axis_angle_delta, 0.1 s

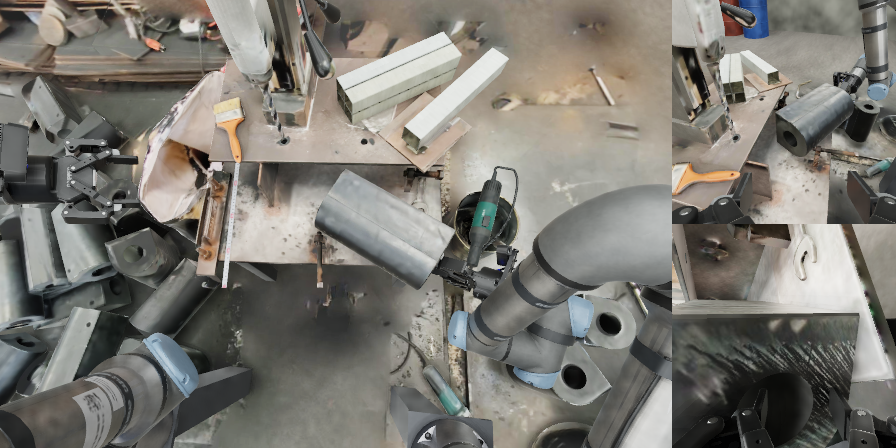R 392 -286 54, 34 85 -41, -16 -38 -91, 56. L 429 282 366, 27 -82 -50, -95 -31 0, 82. Camera 213 -112 893, 30 8 -95, 10 -99 -5

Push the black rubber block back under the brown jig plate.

right position: 0.2 0.5 0.8; rotation: 0.46 -0.23 0.86 0.4; gripper: 5.7
left position: 0.0 0.0 0.0; rotation: -0.22 0.78 -0.58 0.1; gripper: 8.2
